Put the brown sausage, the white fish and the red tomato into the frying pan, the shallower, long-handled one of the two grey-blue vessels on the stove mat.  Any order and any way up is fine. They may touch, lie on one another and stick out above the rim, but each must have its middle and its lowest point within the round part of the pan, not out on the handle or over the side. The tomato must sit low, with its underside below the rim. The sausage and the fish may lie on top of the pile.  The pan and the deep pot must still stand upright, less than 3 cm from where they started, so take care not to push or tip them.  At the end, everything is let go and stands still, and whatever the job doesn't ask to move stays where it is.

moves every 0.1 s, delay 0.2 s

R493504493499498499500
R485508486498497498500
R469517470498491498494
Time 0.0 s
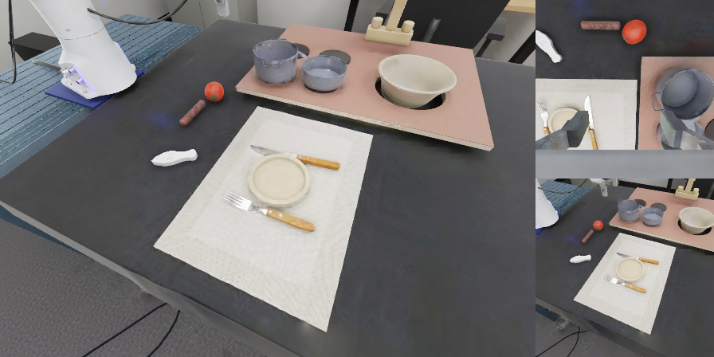C554 R484536375498600502459501409080e385428411

R455523456498486498494
R443529446499480498490
R437532442499475498492
R436536444499472498489
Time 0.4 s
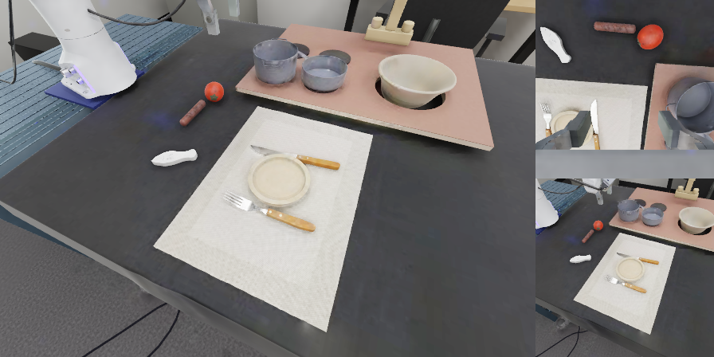C554 R475544365498600501469501405071e384428409

R438539447499471498492
R444544452498472499500
R450550454498473499500
R461550462498477500500
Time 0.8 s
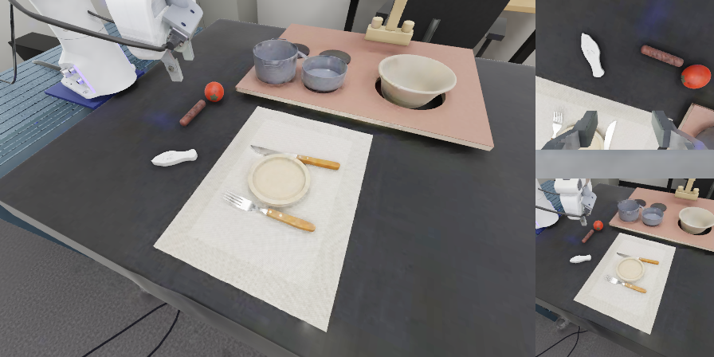C554 R457554350500600501494501400061e383428405

R469549468499482501500
R481543478500488501500
R488537484500491500500
R494529488499494500500
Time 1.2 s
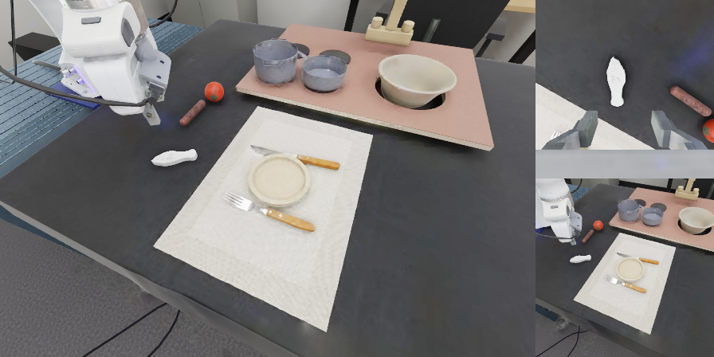C554 R444568339500600500516500401061e391430399

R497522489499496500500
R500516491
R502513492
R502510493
